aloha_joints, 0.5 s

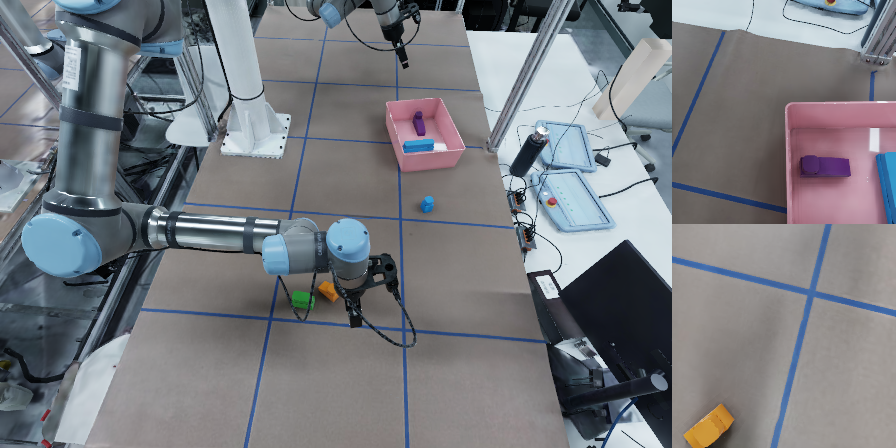R joints 87 -101 99 -81 134 -6, 434 -812 193, 5 0 -100, 22 -97 1, 88. L joints -41 -137 -104 -76 -94 -72, 582 134 282, 42 8 -91, 20 -98 0, 88. Camera 423 -1137 1021, -4 56 -83, 100 8 0
[-0.723, -2.394, -1.813, -1.325, -1.639, -1.260, 1.00, 1.523, -1.760, 1.730, -1.418, 2.335, -0.105, 1.00]

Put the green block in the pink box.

[-0.809, -2.235, -2.143, -1.145, -1.701, -1.203, 1.00, 1.523, -1.760, 1.730, -1.418, 2.335, -0.105, 1.00]
